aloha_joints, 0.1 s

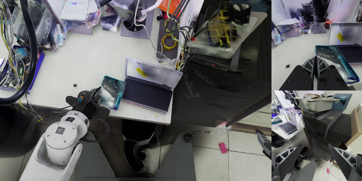R joints -124 -79 153 -120 -1 27 81, 253 -405 140, 75 31 -58, 37 -93 -2, 82. L joints 118 -69 -80 -126 -15 35 3, 397 134 76, 82 -25 -52, -30 -95 -2, 2. Camera 113 0 800, 36 0 -93, 1 -100 0
[2.059, -1.197, -1.400, -2.197, -0.256, 0.608, 0.052, 0.02, -2.170, -1.384, 2.663, -2.091, -0.011, 0.470, 1.417, 1.00]

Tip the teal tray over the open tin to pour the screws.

[1.924, -1.035, -1.362, -2.176, -0.257, 0.665, -0.123, 0.00, -2.170, -1.384, 2.663, -2.091, -0.011, 0.470, 1.417, 1.00]
